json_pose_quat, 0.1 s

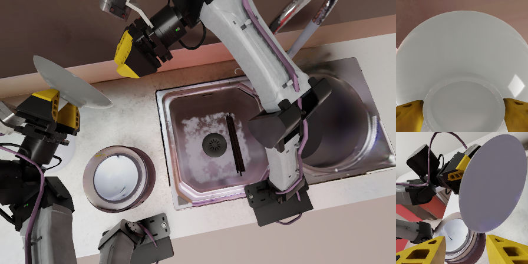R 345 78 352, -25 92 -29, 89 10 -45, 35. L 339 231 291, 82 -58 1, -8 -10 99, 68. Camera 98 3 699, 22 -7 -97, -29 -96 0
{"right": {"position": [0.345, 0.078, 0.352], "rotation": [0.548, -0.626, -0.501, -0.238], "gripper": 0.035}, "left": {"position": [0.339, 0.231, 0.291], "rotation": [0.608, 0.645, 0.284, 0.365], "gripper": 0.068}}

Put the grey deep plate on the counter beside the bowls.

{"right": {"position": [0.342, 0.078, 0.356], "rotation": [0.546, -0.623, -0.505, -0.242]}, "left": {"position": [0.341, 0.233, 0.296], "rotation": [0.604, 0.644, 0.280, 0.376], "gripper": 0.026}}
